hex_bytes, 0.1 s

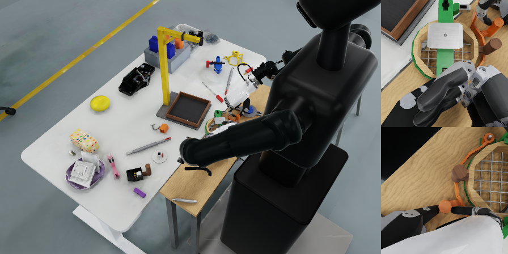R 220 1111 948, 7 90 -44, -98 -1 -18, 16, tips -15 126 190, -16 170 200, -26 128 150, -48 134 143, -69 139 137. L 141 1092 828, -7 87 50, 99 0 15, 21, tips 57 134 191, 60 178 201, 60 135 146, 80 139 136, 101 145 128. Camera 1143, 0 78 62, 100 0 0

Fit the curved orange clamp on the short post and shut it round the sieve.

7F48127FA81C7EC7D3FFF800800800800800800800800800800800800800800800800800800800800800FFF800800800800800800800800800800800800800800800
